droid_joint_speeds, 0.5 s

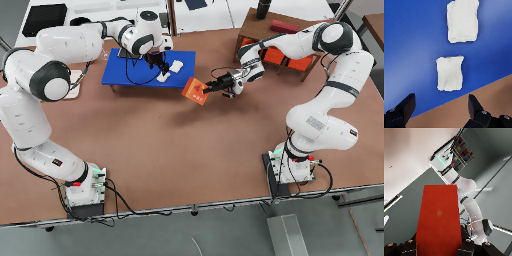R joints -35 55 54 -128 62 117 66, 348 -113 186, -38 92 12, -69 -36 62, 50. L joints -32 21 -12 -104 11 124 -11, 486 112 207, 6 5 -100, -62 -78 -7, 78. Camera -320 -10 1136, 43 -3 -90, -10 -99 -2

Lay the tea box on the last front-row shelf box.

[-0.04, 0.13, 0.00, -0.03, 0.11, 0.06, -0.05, 0.89, 0.01, 0.13, 0.00, -0.04, 0.02, 0.17, -0.01, 0.12]
